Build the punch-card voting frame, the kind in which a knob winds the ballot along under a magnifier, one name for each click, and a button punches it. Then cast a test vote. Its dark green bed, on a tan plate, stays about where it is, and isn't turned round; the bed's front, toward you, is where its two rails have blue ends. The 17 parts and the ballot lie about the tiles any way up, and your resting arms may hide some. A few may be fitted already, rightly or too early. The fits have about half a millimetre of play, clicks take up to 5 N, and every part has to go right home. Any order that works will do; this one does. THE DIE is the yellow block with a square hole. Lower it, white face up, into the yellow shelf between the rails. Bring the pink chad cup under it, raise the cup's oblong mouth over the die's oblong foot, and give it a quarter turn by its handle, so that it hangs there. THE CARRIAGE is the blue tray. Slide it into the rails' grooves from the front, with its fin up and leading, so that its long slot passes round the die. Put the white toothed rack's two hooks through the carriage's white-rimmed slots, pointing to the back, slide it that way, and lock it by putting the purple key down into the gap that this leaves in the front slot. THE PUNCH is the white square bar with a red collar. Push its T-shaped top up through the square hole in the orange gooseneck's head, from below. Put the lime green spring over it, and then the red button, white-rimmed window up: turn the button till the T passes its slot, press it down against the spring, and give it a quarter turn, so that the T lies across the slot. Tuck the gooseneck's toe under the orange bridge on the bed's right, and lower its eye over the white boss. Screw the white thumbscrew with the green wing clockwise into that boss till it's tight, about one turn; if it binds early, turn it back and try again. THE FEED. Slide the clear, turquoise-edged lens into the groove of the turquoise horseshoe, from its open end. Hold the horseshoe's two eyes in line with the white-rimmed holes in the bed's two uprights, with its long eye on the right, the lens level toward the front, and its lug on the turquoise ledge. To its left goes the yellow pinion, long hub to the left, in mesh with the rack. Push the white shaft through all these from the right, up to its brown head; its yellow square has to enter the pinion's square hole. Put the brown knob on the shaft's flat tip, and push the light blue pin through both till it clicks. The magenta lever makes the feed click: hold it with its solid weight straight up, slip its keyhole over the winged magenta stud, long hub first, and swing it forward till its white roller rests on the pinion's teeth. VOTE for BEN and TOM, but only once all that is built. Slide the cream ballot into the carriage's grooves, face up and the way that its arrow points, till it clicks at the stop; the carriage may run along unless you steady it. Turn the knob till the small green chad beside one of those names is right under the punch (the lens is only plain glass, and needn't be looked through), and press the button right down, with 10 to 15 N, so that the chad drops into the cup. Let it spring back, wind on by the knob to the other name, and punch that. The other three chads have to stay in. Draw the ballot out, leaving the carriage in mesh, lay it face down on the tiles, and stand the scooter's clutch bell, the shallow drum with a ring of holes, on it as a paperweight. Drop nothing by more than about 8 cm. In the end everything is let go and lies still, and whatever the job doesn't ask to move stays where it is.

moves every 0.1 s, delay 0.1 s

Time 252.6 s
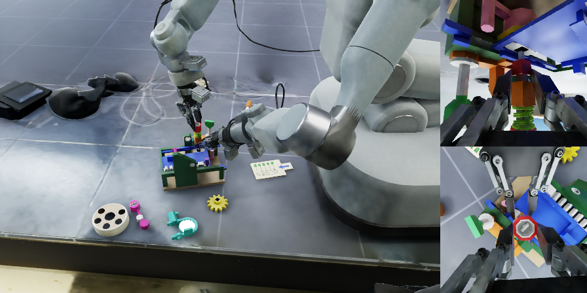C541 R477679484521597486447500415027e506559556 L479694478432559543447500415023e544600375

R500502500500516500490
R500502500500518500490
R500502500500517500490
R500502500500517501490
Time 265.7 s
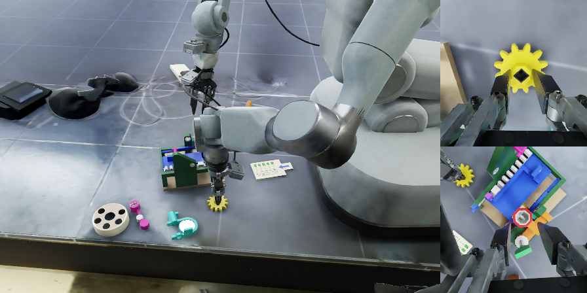C541 R483667485487597479416500554035e508536566 L497712432499600498515498401023e543596371

L500500499500499500478
L500500499500500500478
L500500499500500500478
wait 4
R502494501498501500500 L500493501502499501490
R503488502495503500500 L500485502505498502490
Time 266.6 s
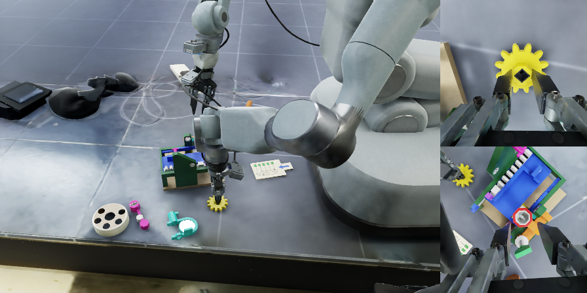C541 R483666485487597478416501555035e509535568 L497711431498600499516499401023e544594368

R505483503490506500500e513483518 L500474508511496504490
R508482503487509501500e518484525 L500466513516494507490
R511485507489508501500 L501463515516495507490
R515488505489507500500 L503463517514496505490
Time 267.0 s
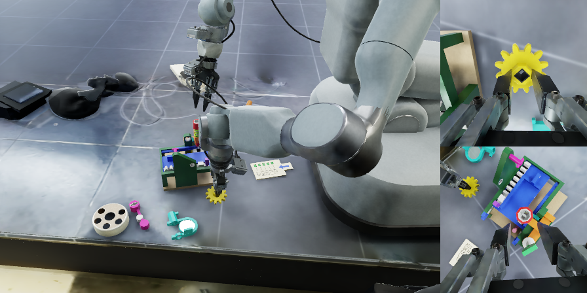C541 R486660486483592465423510563035e515532576 L497700433489598516523518404023e550589358

R512489502490506500500 L502468517511497504490
R513490502491506500494 L501468516510497505490
R514490502491506500494 L502466517511497505490
R516491503491506499500 L502464517512497504490
